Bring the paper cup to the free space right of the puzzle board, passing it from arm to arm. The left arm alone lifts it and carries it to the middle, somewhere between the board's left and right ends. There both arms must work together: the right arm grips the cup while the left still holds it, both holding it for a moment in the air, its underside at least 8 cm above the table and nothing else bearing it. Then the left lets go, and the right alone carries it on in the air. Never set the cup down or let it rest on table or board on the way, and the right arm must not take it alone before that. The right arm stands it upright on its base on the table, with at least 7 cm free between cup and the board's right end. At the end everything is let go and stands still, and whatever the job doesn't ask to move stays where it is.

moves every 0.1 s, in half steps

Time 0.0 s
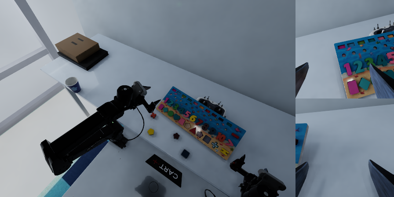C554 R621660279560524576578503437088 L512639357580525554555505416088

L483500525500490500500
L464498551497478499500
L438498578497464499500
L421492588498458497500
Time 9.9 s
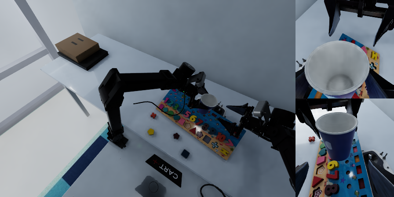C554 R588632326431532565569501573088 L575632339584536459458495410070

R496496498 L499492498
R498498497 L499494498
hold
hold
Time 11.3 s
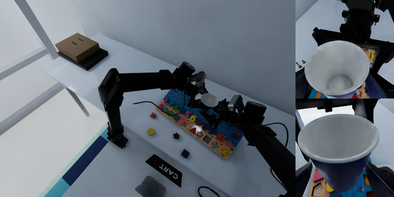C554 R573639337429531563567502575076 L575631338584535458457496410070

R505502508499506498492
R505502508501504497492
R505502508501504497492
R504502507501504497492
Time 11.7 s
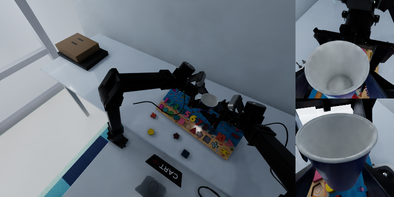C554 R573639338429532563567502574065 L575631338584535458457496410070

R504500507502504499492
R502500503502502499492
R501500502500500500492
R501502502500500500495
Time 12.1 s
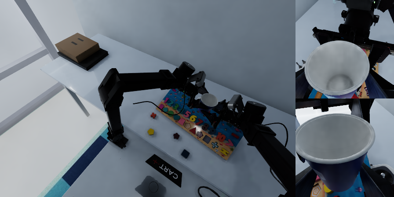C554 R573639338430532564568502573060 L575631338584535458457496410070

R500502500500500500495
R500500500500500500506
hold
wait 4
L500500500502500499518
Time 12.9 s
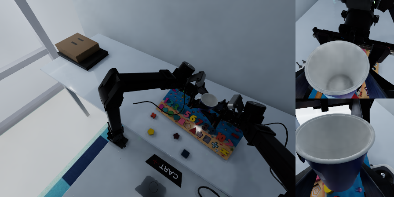C554 R573639338430532564568502573060 L575631338584535458457496410073

L502500499502500499518
L500500500500500500512
hold
hold
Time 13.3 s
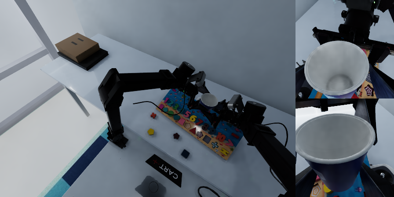C554 R573639338430532564568502573060 L575631338584535458457496410087

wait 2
R520500483500502500500 L480492510
R542500466500506500500 L459484521
R562498448500522500500 L431474533
R570494443501536502500 L417472537
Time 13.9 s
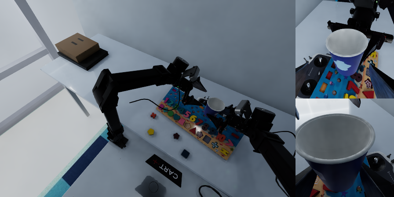C554 R581640331437532570575502567060 L566626344585535460458497409087

R578494448503544501500 L422476531
R584494453502548499500 L434480523
R587496454500550500500 L463490509
R586496452500550500500 L485496498
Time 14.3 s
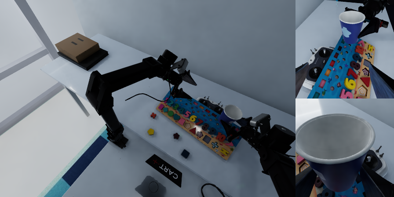C554 R597639321461532586591501541060 L556623349585535460458496409087

R587500454500550500500 L497500495
R589500453500550500500 L500500496
R589502453500550500500 L500500496
R589502453501550502500 L500500496
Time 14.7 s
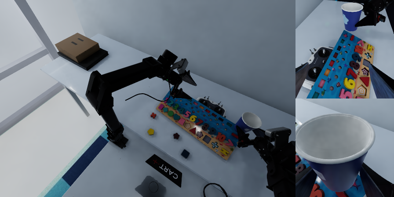C554 R613640312490533594599501510060 L556623348584535459458496409087

R589504453501550502500
R590506452500550500500
R590508452502550499500
R590512452502550499500
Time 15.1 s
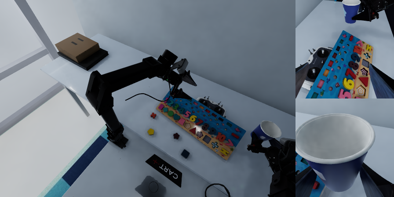C554 R629642303520533592598501478060 L556623348584535459457496410087

R589516453502550499500
R589518453502550499500
R585530455502550499500
R582542457502552499500
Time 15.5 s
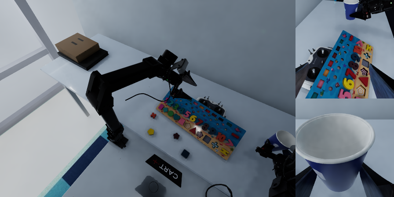C554 R644648294547534581586501449060 L556623348584535458457496410087

R564560466501552497500
R550570475502552496500
R531572485504534495500
R521566492506520494500
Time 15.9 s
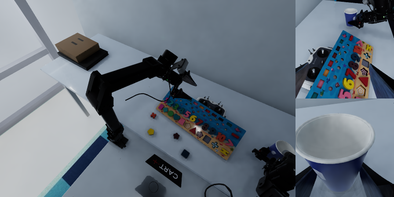C554 R652664289566536565570500429060 L556623348584535458457496410087

R511542498506508494500
R507522500506504494500
R506508501506502494500
R503512498
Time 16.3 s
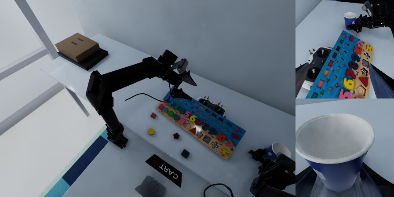C554 R653669290568532565569500428060 L556623348584535458457496410087

R501510497
R500510496
R498510494
R497510495
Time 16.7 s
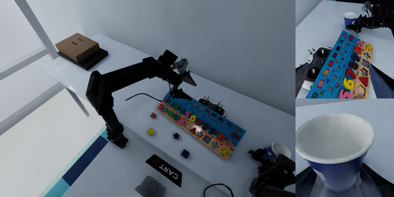C554 R653669290569531566569500428060 L556623348584535458457496410087

R498510497
R498510494
R500510496
R498508497
R498508497
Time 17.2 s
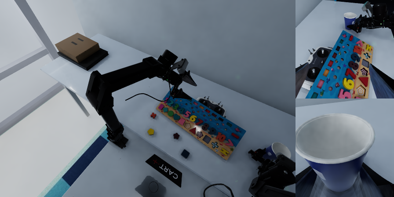C554 R653669290569531566569500428060 L556623348584535458457496410087

R500508496
R500508496
R498508497
R498508497
R499508498
R499506498
R499506498
R499506498
R499506498
R499504498
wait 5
R499502498500500500528
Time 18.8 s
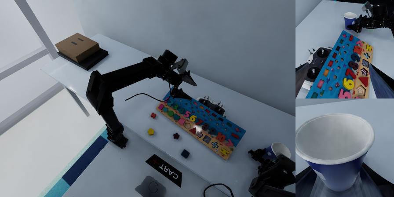C554 R652672289568534565568501427065 L556623348584535458457496410087

R500502500500500500528
R508474509506498491517
R510466512509498487500
R508470512508498490500
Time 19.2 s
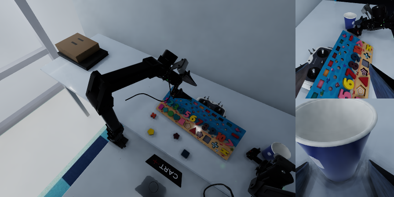C554 R652673289568536564568501427086 L556623348584535458457496410087

R507478507506498491500
R505488504
R485480488
R468474473
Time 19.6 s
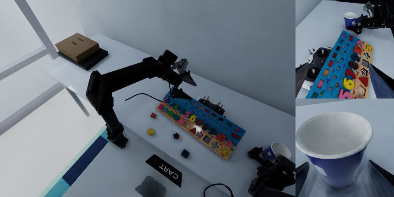C554 R651668288569531565568500427086 L556623348584535458457496410087

R448466452
R434468442496498505500
R439476446495498508500
R448492455492498510500
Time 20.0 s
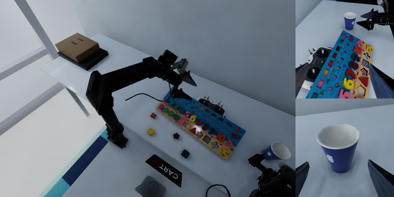C554 R641658279570527566568500427086 L556623348584535458457496410087

R468510476492498510500
R485514491494498509500
R497510499
hold
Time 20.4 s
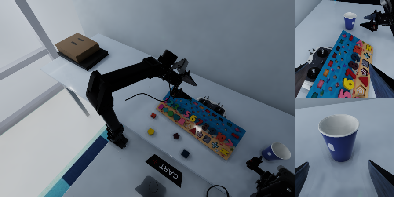C554 R639660276569532565569501427086 L556623348584535458457496410087

hold
hold
hold
hold
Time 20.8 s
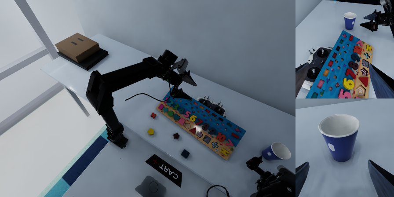C554 R639660277568532565569501428086 L556623348584535458457496410087

hold
hold
hold
hold
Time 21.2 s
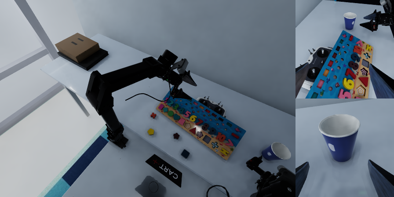C554 R639660277568532565569501428086 L556623348584535458457496410087

hold
hold
hold
hold
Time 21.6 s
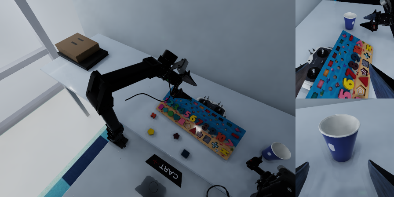C554 R639660277568532565569501428086 L556623348584535458457496410087

hold
hold
hold
hold
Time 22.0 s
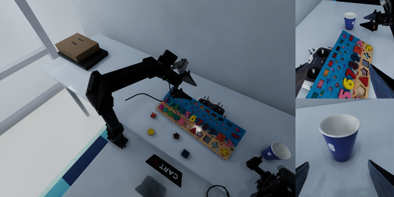C554 R639660277568532565569501428086 L556623348584535458457496410087

done
